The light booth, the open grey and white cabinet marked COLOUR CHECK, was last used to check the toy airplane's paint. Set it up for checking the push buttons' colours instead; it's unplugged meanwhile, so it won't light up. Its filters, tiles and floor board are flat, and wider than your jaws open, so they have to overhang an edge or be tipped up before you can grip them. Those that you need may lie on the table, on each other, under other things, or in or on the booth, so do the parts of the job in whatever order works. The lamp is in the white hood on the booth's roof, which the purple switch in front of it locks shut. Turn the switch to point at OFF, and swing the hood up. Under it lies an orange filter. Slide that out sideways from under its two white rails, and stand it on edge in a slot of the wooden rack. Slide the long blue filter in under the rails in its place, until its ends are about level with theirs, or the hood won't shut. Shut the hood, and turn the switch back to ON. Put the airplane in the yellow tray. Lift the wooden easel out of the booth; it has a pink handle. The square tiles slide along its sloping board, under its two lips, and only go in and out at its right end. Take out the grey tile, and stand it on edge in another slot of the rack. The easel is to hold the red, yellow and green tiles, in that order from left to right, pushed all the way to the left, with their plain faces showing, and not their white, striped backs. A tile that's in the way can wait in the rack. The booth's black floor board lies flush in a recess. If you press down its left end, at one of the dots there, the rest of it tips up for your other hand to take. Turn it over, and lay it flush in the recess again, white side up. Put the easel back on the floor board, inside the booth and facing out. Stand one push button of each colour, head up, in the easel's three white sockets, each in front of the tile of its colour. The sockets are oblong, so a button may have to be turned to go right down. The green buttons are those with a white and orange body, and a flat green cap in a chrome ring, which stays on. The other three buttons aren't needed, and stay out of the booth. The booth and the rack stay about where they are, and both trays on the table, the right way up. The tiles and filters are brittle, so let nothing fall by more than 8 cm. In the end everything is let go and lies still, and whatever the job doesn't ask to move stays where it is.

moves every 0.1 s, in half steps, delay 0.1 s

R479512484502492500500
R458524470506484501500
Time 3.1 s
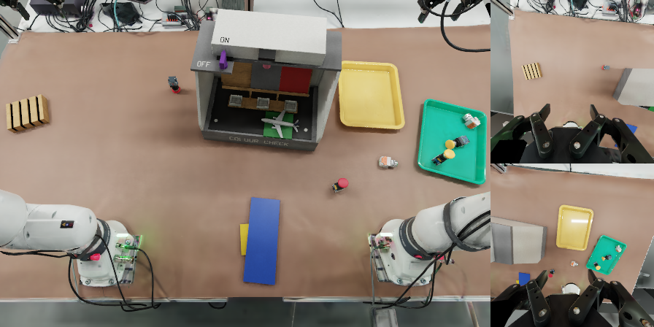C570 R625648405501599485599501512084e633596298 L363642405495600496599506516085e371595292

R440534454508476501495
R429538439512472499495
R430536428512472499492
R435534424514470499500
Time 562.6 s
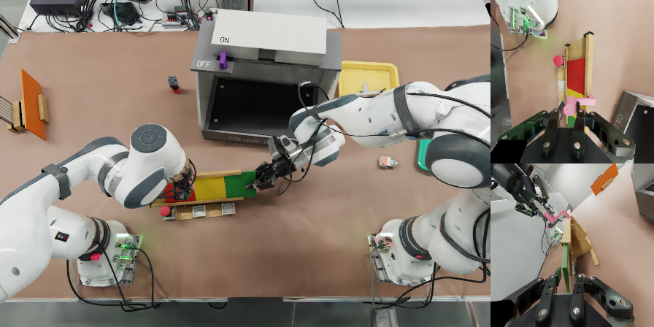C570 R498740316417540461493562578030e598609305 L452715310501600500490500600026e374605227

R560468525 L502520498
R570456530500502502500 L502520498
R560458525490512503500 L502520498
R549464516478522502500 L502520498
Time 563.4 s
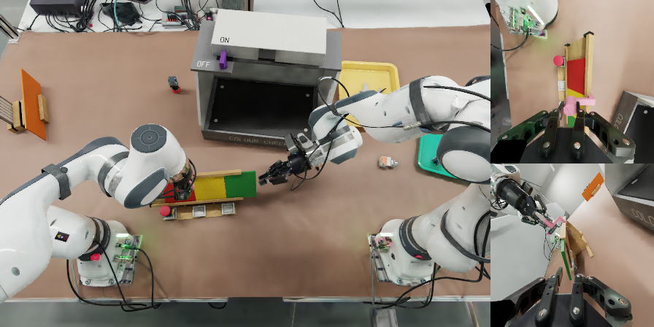C570 R510738319411532469504575566024e603606306 L452715310501600500490500600026e374605227

R505494510454536500484 L502520498
R499498510454532496486 L502520498
R493498511458524494478 L502520498
R487498511464518495490 L502520498
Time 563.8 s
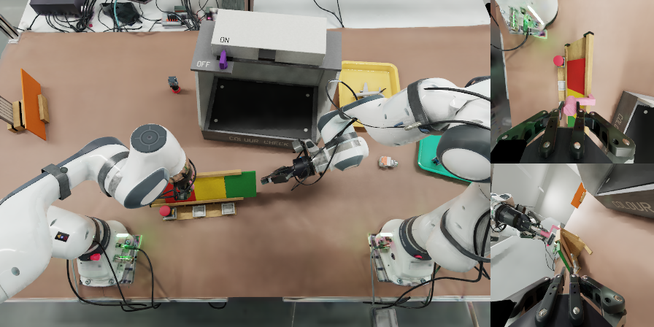C570 R511738319407528475513586549004e603606306 L452715310501600500490500600026e374605227

R489496511474512496492 L502520498
R491496511482510498500 L502520498
R483496513488508499500 L502520498
R473496512492506501500 L502520498
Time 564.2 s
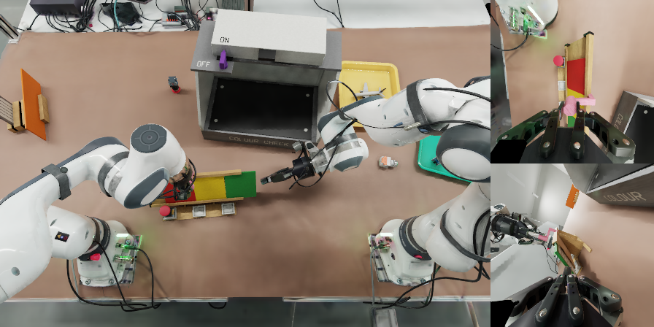C570 R511738319407528475515589543000e603607306 L452715310501600500490500600026e374605227

R465498511494506501500 L502520498
R459498510494506501500 L502520498
R455502510494506499500 L502520498
R455504510494506497500 L502520498
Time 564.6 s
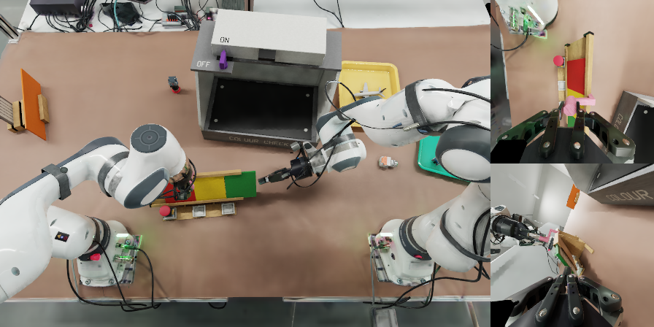C570 R508737319407527475514589543000e602607307 L452715310501600500490500600026e374605227

R455506510494504497500 L502520498
R455508510494504495500 L502520498
R451508510494504495500 L502520498
R449508508494506495500 L502520498
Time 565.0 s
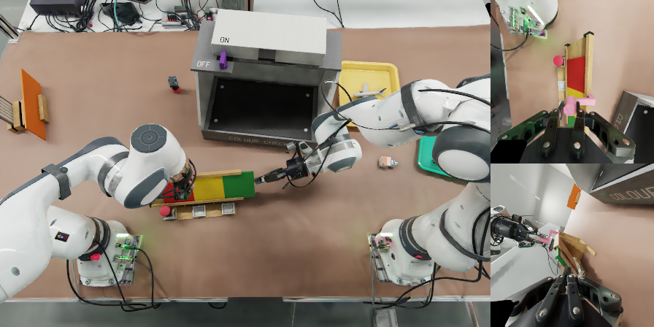C570 R503737319407526475514590542000e601608307 L452715310501600500490500600026e374605227

R449506506494504497500 L502520498
R453506506494504497500 L502520498
R457506508494504495500 L502520498
R459508508496506496500 L502520498
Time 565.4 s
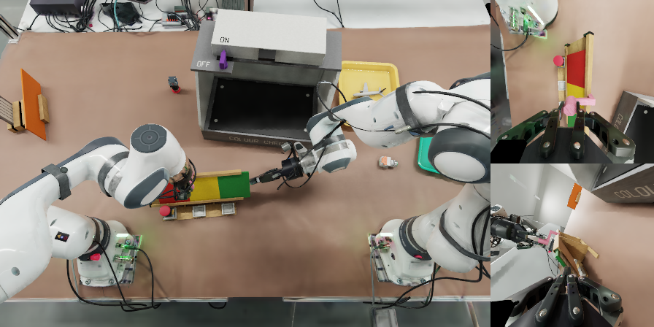C570 R500737318407526475514590542000e599609307 L452715310501600500490500600026e374605227

R461506509496506496500 L502520498
R461506507496504496500 L502520498
R463506507494504495500 L502520498
R469506507494504497500 L502520498
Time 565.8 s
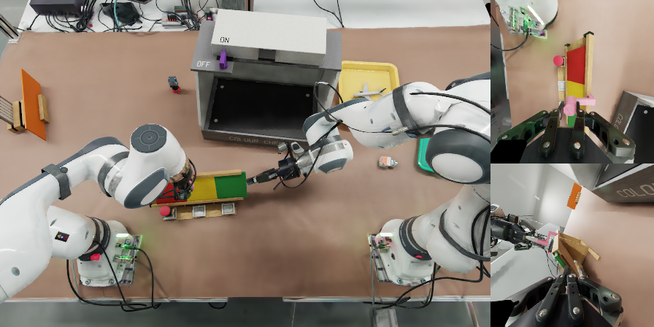C570 R497737318407527475514589542000e598609307 L452715310501600500490500600026e374605227

R473506508494504497500 L502520498
R477506508494506497500 L502520498
R477504508494506497500 L502520498
R479504508496506498500 L502520498
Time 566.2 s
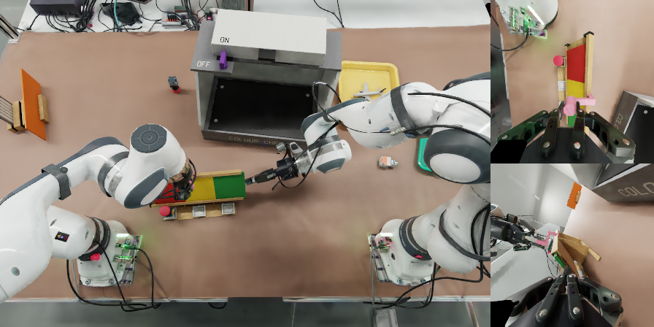C570 R496737318407526476514590542000e597610307 L452715310501600500490500600026e374605227

R481504506 L502520498
R486502505 L502520498
R492500503 L502520498
L502520498
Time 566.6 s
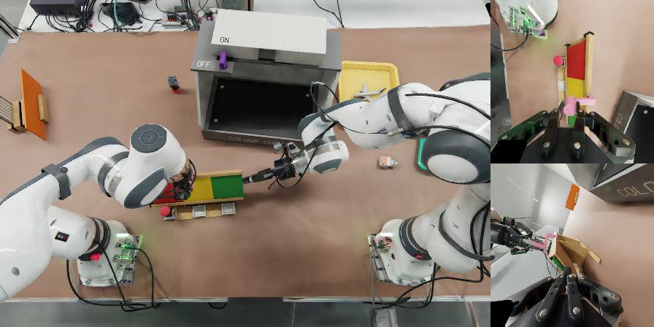C570 R494737319406527477516590540000e597610307 L452715310501600500490500600026e374605227

L502520498
L502520498
L502520498
L502520498
R510498501510496503500 L502520498
R520498500522492506500 L502520498
R530496501535490509500 L502520498
R540496500543486510500 L502520498
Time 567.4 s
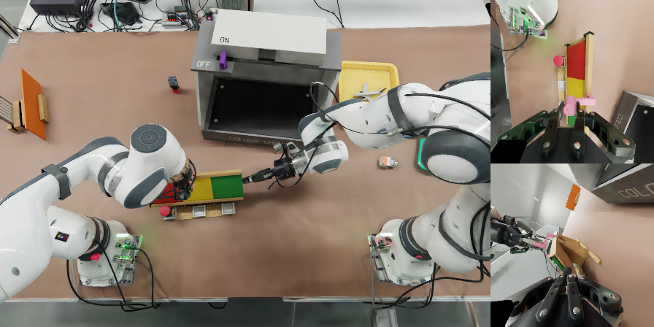C570 R494738319407527477514588546000e597610307 L452715310501600500490500600026e374605227

R540500504547486512514 L502520498
R540502506549484512514 L502520498
R536502505547482512524 L502520498
R532504503547482512512 L502520498
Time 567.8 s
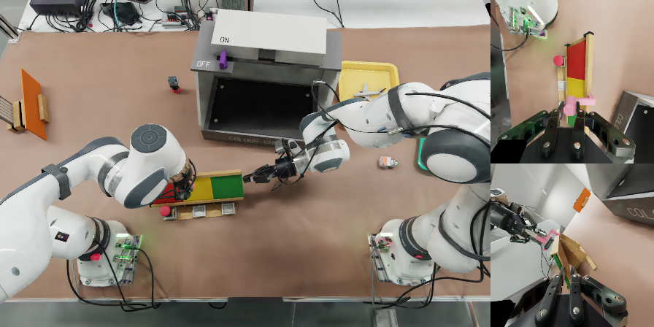C570 R496738322406528479508575566014e597610308 L452715310501600500490500600026e374605227

R526504496539484512515 L502520498
R521502494531484511505 L502520498
R513502489519488508505 L502520498
R507502491511490507500 L502520498
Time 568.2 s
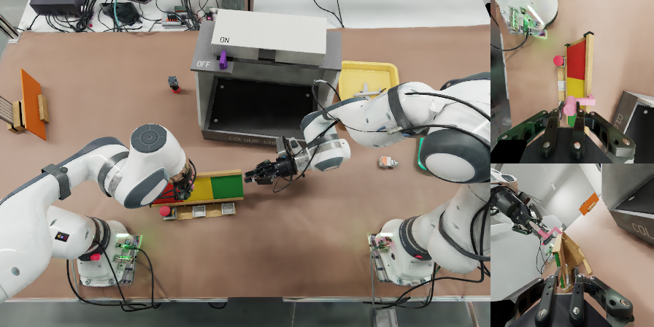C570 R496739322406528479502564577030e596611308 L452715310501600500490500600026e374605227

R503502490508492505500 L502520498
R505502492506492505500 L502520498
R509502495506494505500 L502520498
R512502497506494505500 L502520498
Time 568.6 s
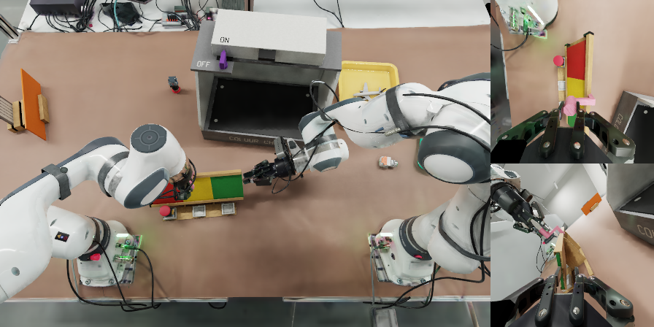C570 R494739322406528478501563578030e596611308 L452715310501600500490500600026e374605227

R516502497506494503500 L502520498
R516502497506494503500 L502520498
R516502497506494503500 L502520498
R516502495504494502500 L502520498
